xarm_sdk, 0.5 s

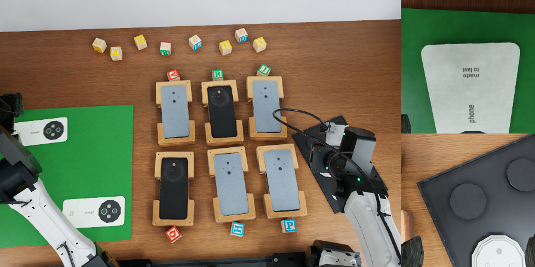R 282 -305 97, 62 -12 -78, -11 -99 6, 55. L 395 519 47, -1 -2 -100, 100 8 -1, 91. Camera 17 32 916, 36 -2 -93, -4 -100 0
right.set_servo_cartesian([282.3, -304.8, 97.1, 175.4, -38.8, -3.7])
right.set_gripper_position(468)
left.set_servo_cartesian([394.7, 519.5, 47.1, -179.1, 0.8, 94.6])
left.set_gripper_position(769)

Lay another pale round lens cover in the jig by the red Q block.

right.set_servo_cartesian([258.9, -341.6, 36.9, 177.7, -29.4, -0.7])
right.set_gripper_position(570)
left.set_servo_cartesian([394.4, 519.7, 46.9, -179.1, 0.8, 94.6])
left.set_gripper_position(763)
